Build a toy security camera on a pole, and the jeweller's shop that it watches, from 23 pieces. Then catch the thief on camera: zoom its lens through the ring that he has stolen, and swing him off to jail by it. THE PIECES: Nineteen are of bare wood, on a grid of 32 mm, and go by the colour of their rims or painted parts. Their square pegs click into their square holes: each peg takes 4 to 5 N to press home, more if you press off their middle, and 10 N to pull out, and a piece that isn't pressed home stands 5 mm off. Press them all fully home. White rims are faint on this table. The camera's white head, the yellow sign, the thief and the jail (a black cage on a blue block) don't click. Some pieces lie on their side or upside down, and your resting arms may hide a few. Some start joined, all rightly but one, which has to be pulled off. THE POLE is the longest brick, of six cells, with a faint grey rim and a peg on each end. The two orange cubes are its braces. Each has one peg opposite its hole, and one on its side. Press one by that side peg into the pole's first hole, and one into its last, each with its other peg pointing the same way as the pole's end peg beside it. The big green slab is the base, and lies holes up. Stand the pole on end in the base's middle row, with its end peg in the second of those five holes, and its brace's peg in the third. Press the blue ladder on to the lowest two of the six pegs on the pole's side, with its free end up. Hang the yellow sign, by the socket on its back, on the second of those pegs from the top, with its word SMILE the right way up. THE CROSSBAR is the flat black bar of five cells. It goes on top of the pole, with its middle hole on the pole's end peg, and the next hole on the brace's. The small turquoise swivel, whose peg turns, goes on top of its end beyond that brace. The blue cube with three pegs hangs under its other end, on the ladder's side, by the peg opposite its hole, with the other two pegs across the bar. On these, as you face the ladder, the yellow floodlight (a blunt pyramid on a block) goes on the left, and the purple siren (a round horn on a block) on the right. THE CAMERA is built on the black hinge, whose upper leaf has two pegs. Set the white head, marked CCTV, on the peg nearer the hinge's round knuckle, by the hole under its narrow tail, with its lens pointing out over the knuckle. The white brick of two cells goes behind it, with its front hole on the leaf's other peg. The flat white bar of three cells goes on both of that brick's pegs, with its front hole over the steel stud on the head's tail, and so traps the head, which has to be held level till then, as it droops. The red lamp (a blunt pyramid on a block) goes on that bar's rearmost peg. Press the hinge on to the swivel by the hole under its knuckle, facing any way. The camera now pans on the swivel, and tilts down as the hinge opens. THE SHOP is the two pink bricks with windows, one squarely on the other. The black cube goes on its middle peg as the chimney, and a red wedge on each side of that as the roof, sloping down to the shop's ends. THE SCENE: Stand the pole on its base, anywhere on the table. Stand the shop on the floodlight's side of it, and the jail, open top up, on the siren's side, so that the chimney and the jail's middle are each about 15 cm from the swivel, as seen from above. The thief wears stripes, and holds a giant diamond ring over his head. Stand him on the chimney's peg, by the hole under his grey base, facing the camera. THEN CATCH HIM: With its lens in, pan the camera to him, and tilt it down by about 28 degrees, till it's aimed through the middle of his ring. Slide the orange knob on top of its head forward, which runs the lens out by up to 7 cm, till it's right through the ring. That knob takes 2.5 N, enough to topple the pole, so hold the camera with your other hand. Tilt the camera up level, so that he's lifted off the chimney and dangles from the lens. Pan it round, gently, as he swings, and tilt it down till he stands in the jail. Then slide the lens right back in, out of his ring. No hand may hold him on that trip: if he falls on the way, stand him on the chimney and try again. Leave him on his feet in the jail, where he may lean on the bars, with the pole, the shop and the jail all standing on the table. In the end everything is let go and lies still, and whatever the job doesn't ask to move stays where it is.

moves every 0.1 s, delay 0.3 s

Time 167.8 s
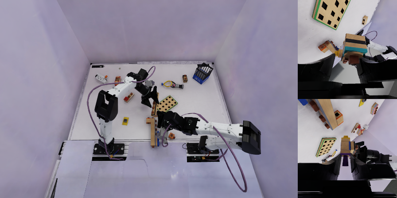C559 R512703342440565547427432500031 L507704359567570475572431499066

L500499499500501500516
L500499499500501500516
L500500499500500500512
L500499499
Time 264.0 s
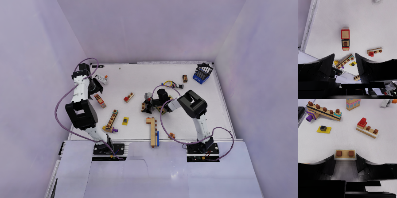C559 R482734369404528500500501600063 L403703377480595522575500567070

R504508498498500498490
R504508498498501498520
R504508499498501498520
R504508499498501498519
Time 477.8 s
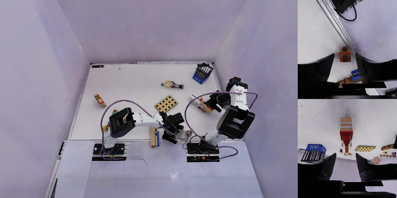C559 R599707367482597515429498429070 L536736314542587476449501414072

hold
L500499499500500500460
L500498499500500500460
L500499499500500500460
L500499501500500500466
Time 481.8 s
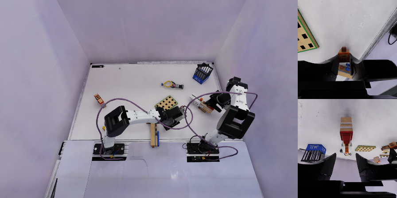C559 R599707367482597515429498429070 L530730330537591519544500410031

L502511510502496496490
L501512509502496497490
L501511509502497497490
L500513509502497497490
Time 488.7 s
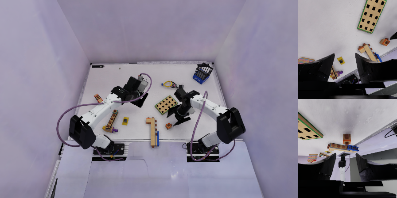C559 R533718334472595483547498412070 L479699363530584546583501444070

R498514495 L497496498
R498512495 L499497499
R498508496 L499498498
R498506496 L499498498
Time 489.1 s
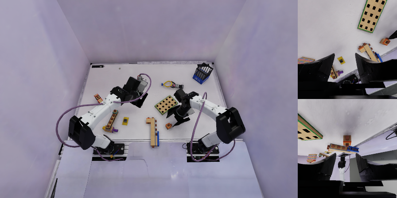C559 R533720334472595484548499412070 L478699363530583546583501444070

R498505495 L499498498
R498505495 L499498498
R499505494 L499498498
R499505494 L500498499
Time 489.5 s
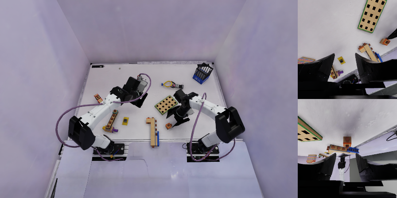C559 R533722334472595484548500412070 L478699363530583546583501444070

R499505494
R499505494
R499505494
R499504495
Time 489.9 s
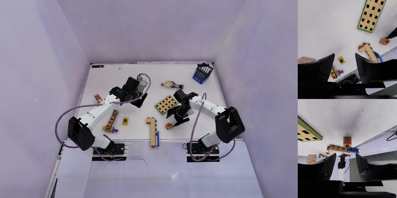C559 R533722334472595484548500412070 L478698362531583547583501444070

R498501498
R498500500
hold
hold
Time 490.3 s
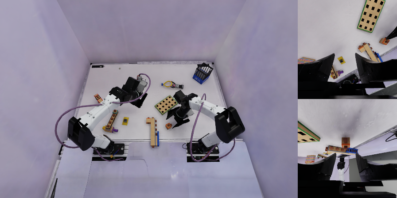C559 R533723333472594483549499413070 L478698362531583546582501443070

hold
hold
R497509498
R495518498501502500500
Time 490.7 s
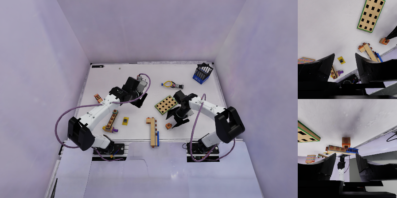C559 R533723333471594483549499413070 L478698362531583546582501443070

R495518498
R494518501
R493516504502502501500
R493516504502502501500
R496513503
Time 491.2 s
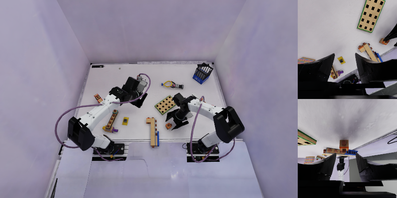C559 R532727331472594482548498412070 L478698362531583546582501443070

R496510504
R496508504
R496510502
R497510501
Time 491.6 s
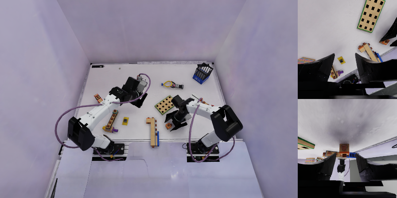C559 R530732331471594483547499412070 L478698362531583546582501443070

R497510501
R498510501
R498507501
R499504501
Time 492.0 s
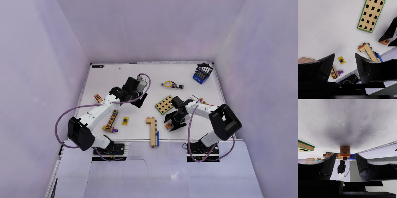C559 R530734330470594484547500412070 L478698362531583546582501443070

R499502502
R500502502
R500502502
R501502501
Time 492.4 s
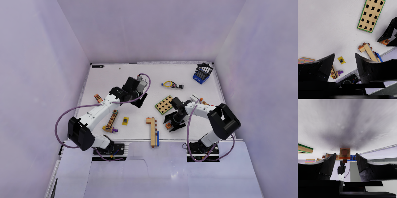C559 R529736330470594484546500411070 L478698362531583546582501443070

R501502501
R501502501
R501502501
R501502501
R501502501
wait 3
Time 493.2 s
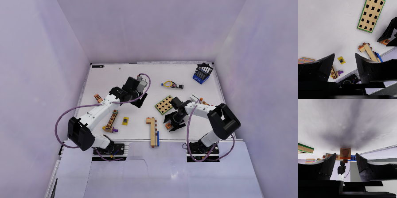C559 R529736331470594485546500411070 L478698362531583546582501443070

hold
R500500501501501500460
R500500501501501500460
R501500501501500500460
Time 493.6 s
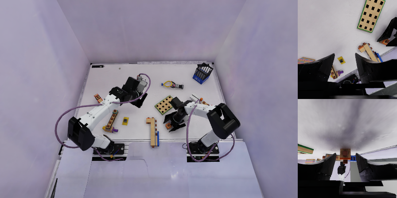C559 R529736330470594484546500411070 L478698362531583546582501443070

R501500501501500500468
R501500501501500499469
R501500500501500500470
R501500501501500500470
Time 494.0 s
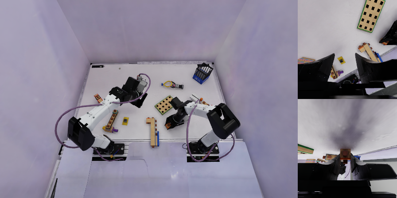C559 R529736331470594484546500411031 L478698362531583546582501443070

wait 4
R500488501 L487494496500497500500
R500477502 L474487492500494500500
R498464504503498500490 L463482486500492500500
R496452507505496501490 L457476478500491500500
R496453507506495501490 L464479476500493500500
R494467508510489502490 L465484473498493501500
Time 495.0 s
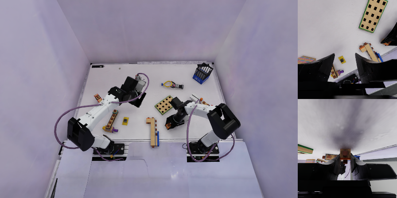C559 R529736330470594484546499411031 L476698363530583547584501445070

R493482508512484501490 L464489471496493501500
R489490512516479502490 L464492469495492502500
R485491518520477503490 L465492467496492502500
R481493524522476504490 L472493468496494501500
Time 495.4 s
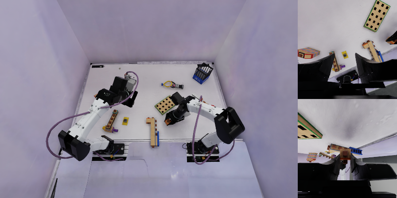C559 R527724334468594489549507413031 L464689359526580553589501455070

R479494527524476504490 L475496471496495501500
R477493530525476504490 L480499475496495501500
R475491531526476504490 L485501478496497502500
R474490533527477504490 L491502483496499501500
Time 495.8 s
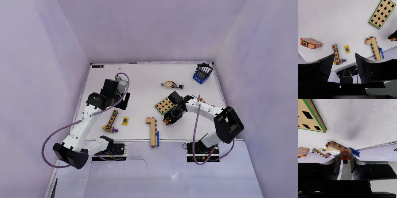C559 R525724335468595494562516423031 L455686353522581555592500462070

R473489533528477504490 L494502488497499501500
R473488534528477504490 L496502491497499501500
R472487535529477504490 L498502492
R470485536529478504490 L498502493
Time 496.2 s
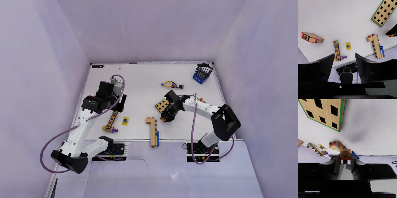C559 R519724341466594506577531445031 L450685348519581555594500466070

R469484536530478504490 L498501494
R468482536530478503490 L498501494
R467481537531479503490 L498501494
R466483537532479503490 L498501494
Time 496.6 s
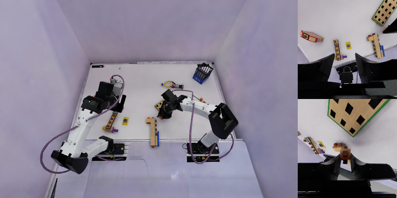C559 R514724347462591517585542468031 L449685347519582554594500467070

R466485538532480503490 L498501494
R465487538533481503490 L498501494
R464488538533481503490 L499500496
R463486538534482503490 L499499498
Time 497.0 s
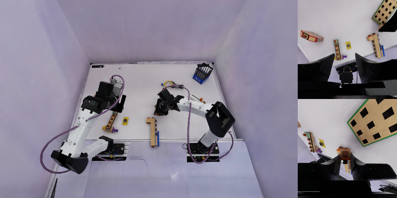C559 R508724352457587526588546491031 L449685347519582554594500467070

R463485537535482502490
R463484537535483502490
R463483536535484502490
R464482535536485502490
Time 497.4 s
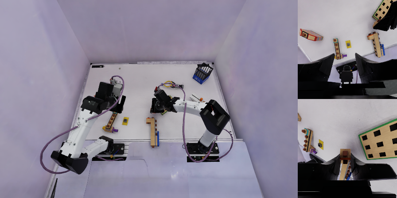C559 R502726358452580536588545517031 L449686346519583553594500467070

R464480533536485502490
R465478531536486502490
R466477529536487502490
R469477527535489501490
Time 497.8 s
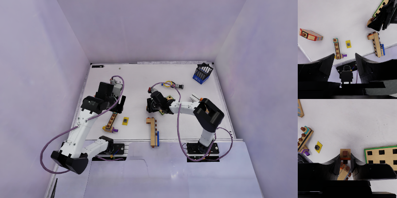C559 R494728364447571546584536541031 L449686346518583553594500467070

R472477525533491501490
R475481522531493501490
R477484520529494502490
R482495517523496503490
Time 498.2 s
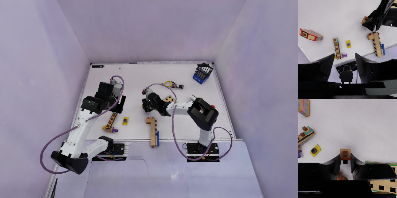C559 R486727369440557556576519562031 L449686346518583553594500467070

R485502514519497503490
R489499512514499504490
R490496510512499505490
R490492509510500506490
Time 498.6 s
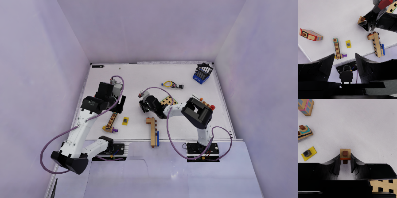C559 R482729372437548561571506570031 L449686346518583553594500467070

R489492508509500506490
R491493507508500505490
R493496505507500504490
R495499504506500503490
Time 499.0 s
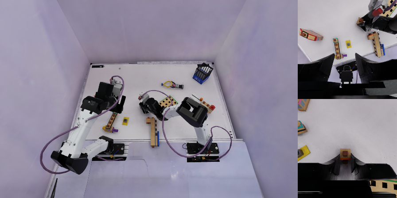C559 R481734373436545562570502571031 L449686346518583553594500467070

R495502503505500502490
R496503502504500501490
R497505501504500500490
R498508500
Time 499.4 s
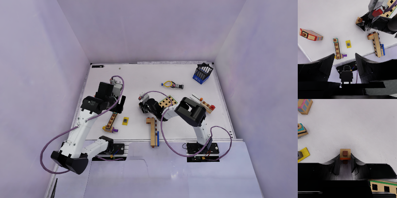C559 R480734375435541564570502571031 L449686346518583553594500467070

R499508500
R500508499
R501508499
R501508499
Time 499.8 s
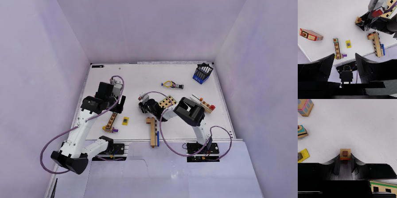C559 R479734375434538565570502571031 L449686346518583553594500467070

R501508498
R501508499
R501508499
R501508498
R501508499
R501508499
R501508499
R501508499
R501508499
R501508498
R502507498
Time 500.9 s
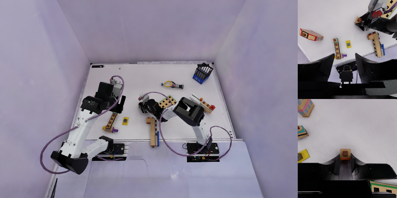C559 R479734375434537565570501571031 L449685346518583553594500467070

R502507498
R502507498
R502507498
R502507498498500498540
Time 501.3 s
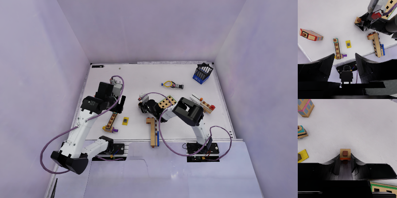C559 R478734376434536566570500571031 L449685346518583553594500467070

R502507498498500498540
R502508498498500498537
R502507497498500498500
R502507497498500498500
R502507497498500498500
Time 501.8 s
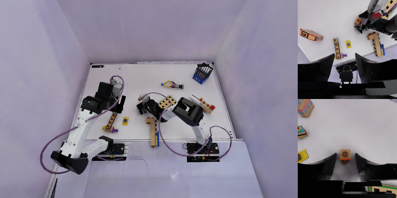C559 R478734376434535566571500571067 L449685346518583553594500467070

R502508497498500498500
R505504495497500497500
R508501493497500497500
R512497490497500496500
R515494487496500495500
R517489486496501495500
R516483486497501495500
R517477486497502496500
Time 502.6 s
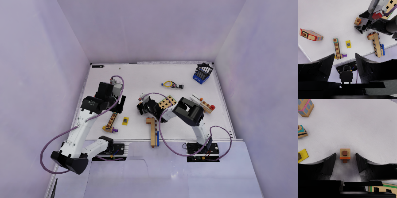C559 R479734375434536566571500571070 L449685346518583553594500467070

R517470486497503497500
R512468483495506498500
R507466482492508500500
R500468479489512502512
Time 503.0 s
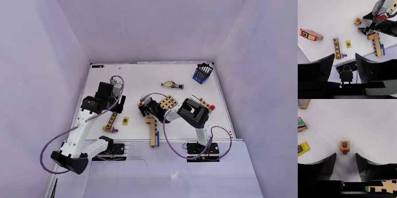C559 R485734370437544564571498571070 L449685346518583553594500467070

R497471478486515503512
R495469479486517503509
R494466480486519503500
R498461479488520503500
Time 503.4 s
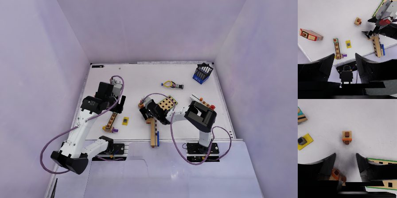C559 R489733362445556562574499567077 L449685346518583553594500467070

R501459479489521503500
R506457478491522503500
R508456478493522502500
R510457476495523503500
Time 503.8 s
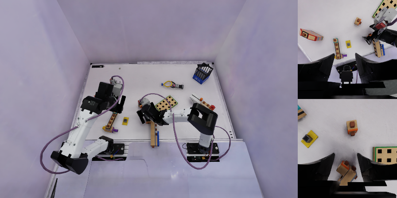C559 R488732353456568559582504557081 L449685346518583553594500467070

R512459474496524503500
R515463473497525503500
R518466473498526502500
R520466477502526502500
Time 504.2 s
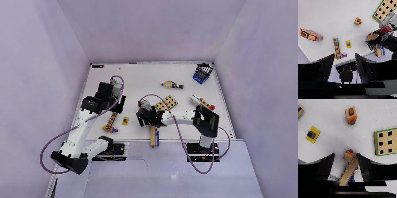C559 R490728344468575558589504545081 L449685346518583553594500467070

R521465481505525502500
R522465486508523502500
R523465490509521502500
R521473498511519502500
